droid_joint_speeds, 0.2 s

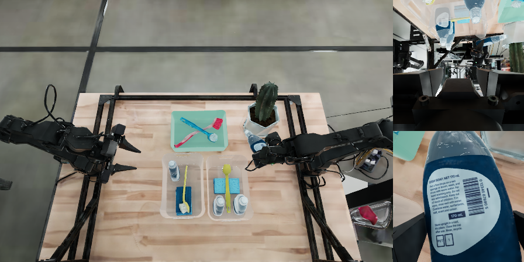R joints 7 61 39 -55 22 72, 41 -259 112, 36 26 -90, 40 -91 -11, 72. L joints -16 40 50 -40 -8 -2, -49 212 294, -12 -87 -47, 99 -15 3, 49. Camera -297 13 1043, 42 0 -91, 0 -100 0

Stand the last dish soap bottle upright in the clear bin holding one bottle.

[0.85, -0.02, -0.19, -0.32, 0.17, 1.17, 0.60, 0.00, 0.00, 0.00, 0.00, 0.00, 0.00, 0.37]
